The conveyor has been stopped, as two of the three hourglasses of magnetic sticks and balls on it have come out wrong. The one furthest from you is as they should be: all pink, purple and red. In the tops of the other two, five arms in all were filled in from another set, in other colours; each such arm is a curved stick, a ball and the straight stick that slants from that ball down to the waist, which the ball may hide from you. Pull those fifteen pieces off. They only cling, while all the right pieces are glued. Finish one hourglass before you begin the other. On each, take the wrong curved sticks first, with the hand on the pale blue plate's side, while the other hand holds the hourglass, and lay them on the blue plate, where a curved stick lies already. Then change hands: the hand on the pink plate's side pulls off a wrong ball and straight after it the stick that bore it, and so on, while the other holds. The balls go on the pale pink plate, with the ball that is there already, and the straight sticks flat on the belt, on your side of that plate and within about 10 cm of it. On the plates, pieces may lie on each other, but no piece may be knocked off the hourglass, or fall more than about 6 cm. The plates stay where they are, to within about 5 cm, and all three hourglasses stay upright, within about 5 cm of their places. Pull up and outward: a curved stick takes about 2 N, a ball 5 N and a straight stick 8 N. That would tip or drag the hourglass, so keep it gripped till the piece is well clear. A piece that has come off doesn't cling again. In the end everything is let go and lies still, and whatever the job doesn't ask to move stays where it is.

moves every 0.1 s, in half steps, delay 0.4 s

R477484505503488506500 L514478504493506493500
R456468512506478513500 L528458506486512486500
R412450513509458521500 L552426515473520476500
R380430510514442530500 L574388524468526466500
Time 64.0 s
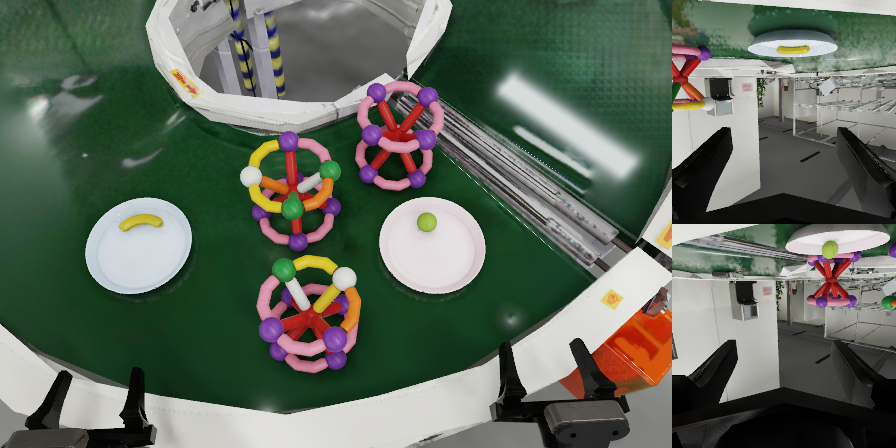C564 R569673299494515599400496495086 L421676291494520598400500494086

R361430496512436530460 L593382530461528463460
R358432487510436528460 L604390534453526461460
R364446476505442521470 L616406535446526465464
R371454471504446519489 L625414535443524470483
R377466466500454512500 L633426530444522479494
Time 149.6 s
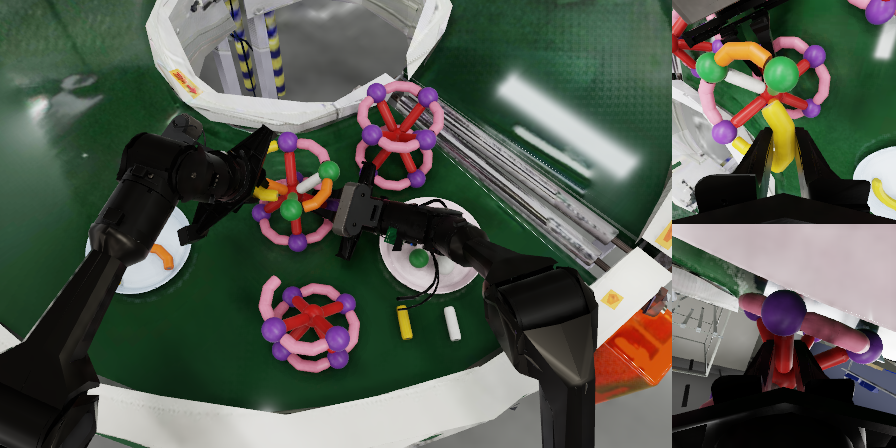C564 R488697365415535540472535411017 L471668350521591536440541431018

L393424561540478499490
L363442563544476506490
L347462561545476512490
L340498548538478517490
L340522537534480521490
L348554520521482521490
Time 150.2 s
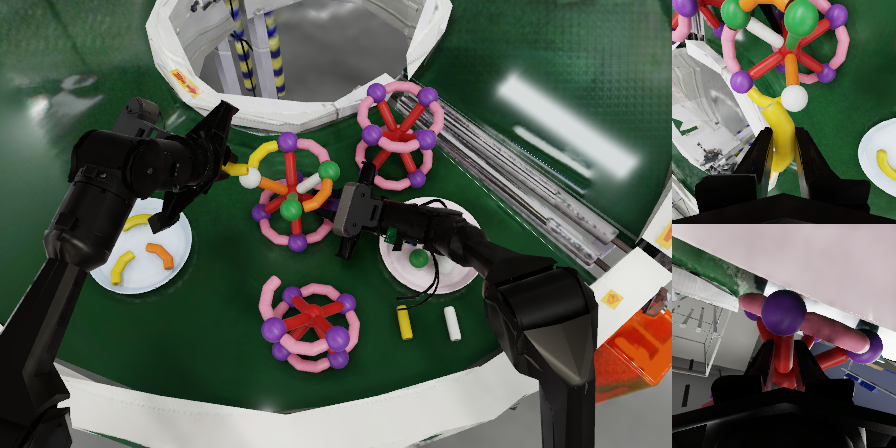C564 R488697365415535540472535411017 L459657357519584551450553432018

L358576508514484520490
L376604490500482514490
L392624480491482507490
L418642465477476493490
L437654457466470479490
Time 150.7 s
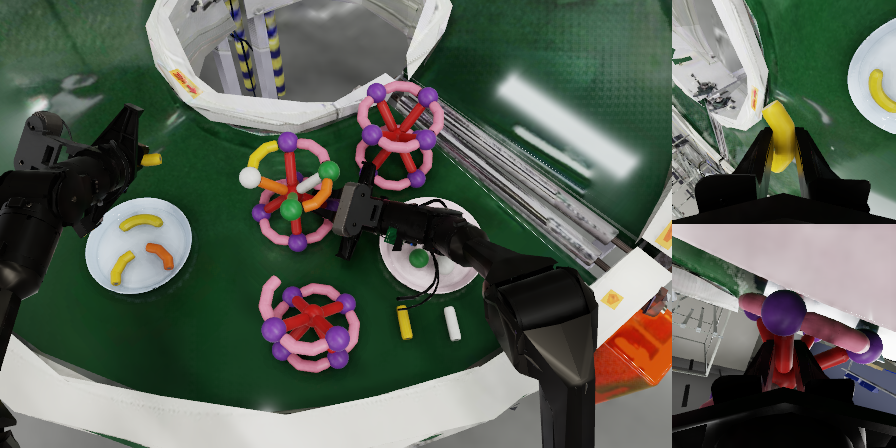C564 R488697365415535540472535411017 L425663361501575566456560433017

L465640463463466471490
L482622469464464467490
L494598483473474472490
L501580496483482480490
L502560502491490491490
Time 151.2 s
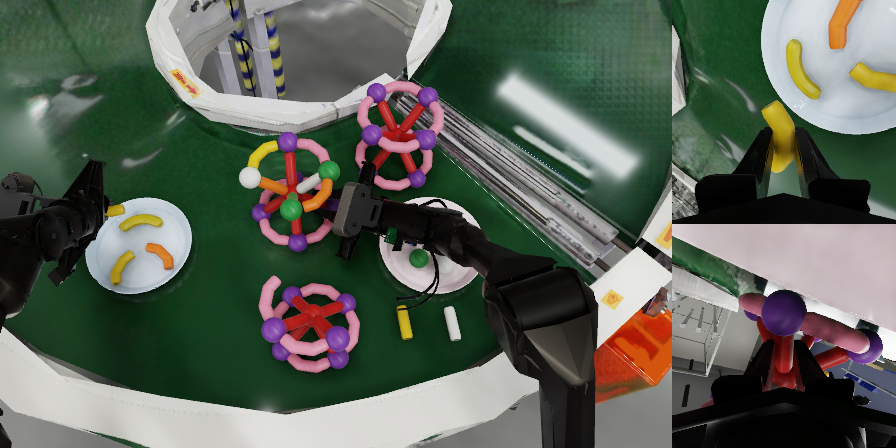C564 R488697365415535540472535411017 L406689352492584553470549418017

L502548502497496496490
L501526504500498498514
L501514504500500500510
L504476497502502500507
L505442491506504503500
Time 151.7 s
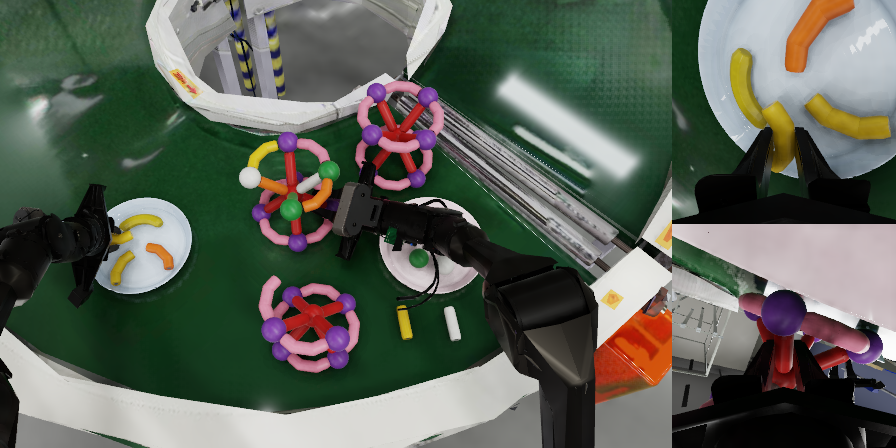C564 R488697365415535540472535411017 L405705348498592539490538408017

L505450493504504503500
L505472495
L504498499
L502508498
L504506501
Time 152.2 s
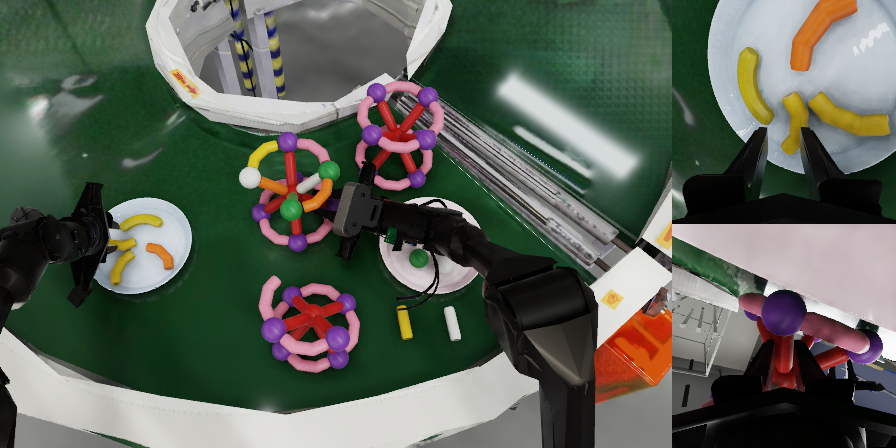C564 R488697365415535540472535411017 L405701348498591541491541409027

L504506501
L502506500
L504506503
L502506502
L502504500
L502504500
hold
